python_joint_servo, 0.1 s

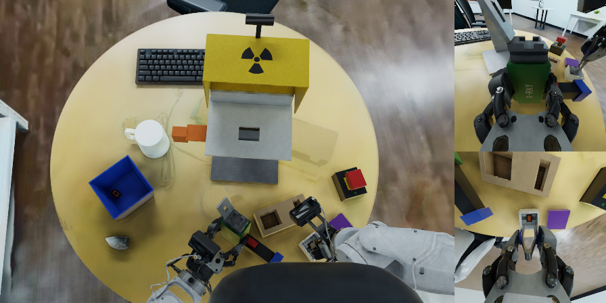R joints 14 -24 -38 -136 -5 38 50, 260 -196 108, 17 12 -98, 57 -82 0, 35. L joints 92 -50 -32 -108 65 19 19, 293 23 110, 77 -63 -11, -62 -78 9, 66. Camera 182 41 1030, 33 -1 -94, -2 -100 0
right.servo_j([0.246, -0.426, -0.660, -2.377, -0.095, 0.664, 0.875])
right.gripper.move(0.035)
left.servo_j([1.597, -0.880, -0.553, -1.893, 1.132, 0.329, 0.335])
left.gripper.move(0.066)

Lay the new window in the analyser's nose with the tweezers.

right.servo_j([0.246, -0.426, -0.660, -2.377, -0.094, 0.664, 0.875])
right.gripper.move(0.033)
left.servo_j([1.565, -0.916, -0.509, -1.864, 1.233, 0.369, 0.311])
left.gripper.move(0.030)
